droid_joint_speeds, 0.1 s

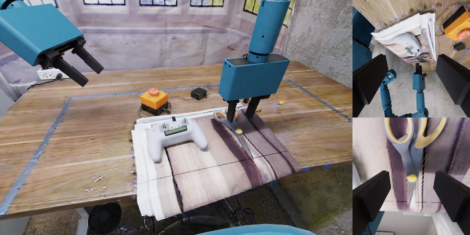R joints 62 94 92 84 3 68 -2, 385 -252 100, 1 0 -100, 8 -100 0, 53. L joints -46 73 45 -59 -2 -89 83, 462 122 219, -23 -63 -74, 94 -34 0, 60. Torso joints 0. Base. Head -10 39. Camera 58 -10 386, 76 -15 -63, -19 -98 0

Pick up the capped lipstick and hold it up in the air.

[-0.03, -0.21, 0.00, 0.00, 0.14, -0.19, -0.52, 0.25, 0.00, 0.00, 0.00, 0.00, 0.00, 0.00, 0.00, 0.16, 0.000, 0.000, 0.000, 0.00, 0.00, 0.00]
